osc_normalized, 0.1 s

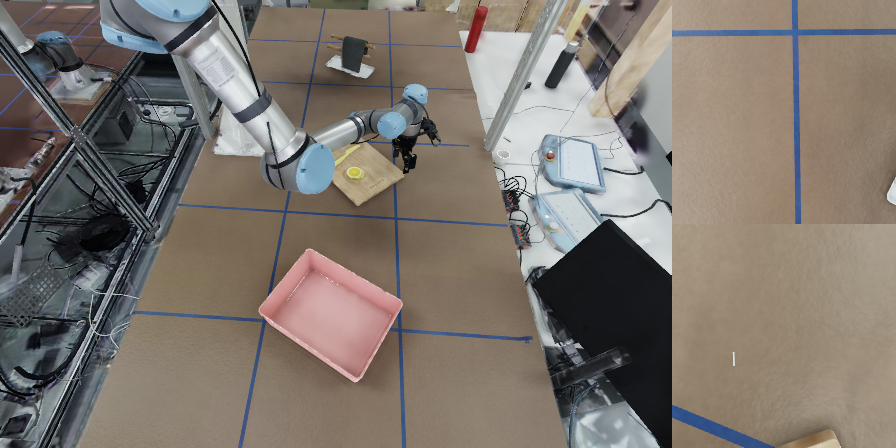R 618 -178 43, 0 -1 -100, 37 -93 1, 87. L 391 817 240, 0 -3 -100, -3 -100 3, 87. Camera 434 -1137 996, -4 57 -82, 100 7 0

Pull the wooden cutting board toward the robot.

[-0.001, 0.001, 0.002, 0.000, 0.000, 0.000, -0.99, 0.000, 0.000, 0.000, 0.000, 0.000, 0.000, -0.99]
